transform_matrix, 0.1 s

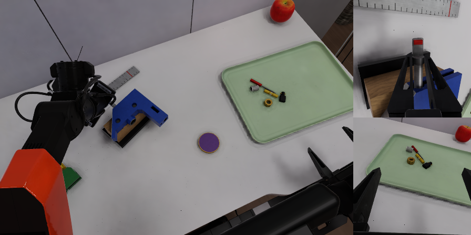R 128 -318 120, 100 7 -5, 8 -98 18, 94. L 465 132 83, 49 -30 -82, 37 -78 50, 14. Camera 91 90 687, 38 -17 -91, -40 -92 0
right matrix: 0.035 0.081 0.996 0.128 0.185 -0.980 0.073 -0.318 0.982 0.182 -0.049 0.120; gripper: 0.094
left matrix: 0.789 0.371 0.489 0.465 0.551 -0.779 -0.298 0.132 0.271 0.505 -0.820 0.083; gripper: 0.014

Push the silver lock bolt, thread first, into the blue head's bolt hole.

left matrix: 0.786 0.369 0.496 0.459 0.552 -0.781 -0.293 0.129 0.279 0.504 -0.817 0.084; gripper: 0.000
